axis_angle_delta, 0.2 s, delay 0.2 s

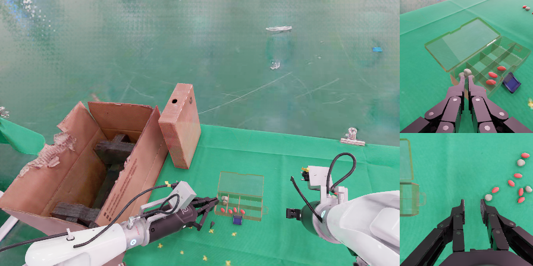R 534 -104 52, 43 4 -90, 5 -100 -2, 25. L 533 141 40, 64 -57 -52, -66 -75 0, 4. Camera 227 28 725, 62 24 -75, 22 -97 -12

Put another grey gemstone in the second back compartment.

right position: 0.1 -1.6 -0.7; rotation: -0.08 0.39 -0.92 4.7
left position: -0.4 0.1 -0.6; rotation: 0.65 0.71 -0.29 0.9; gripper: 0.3
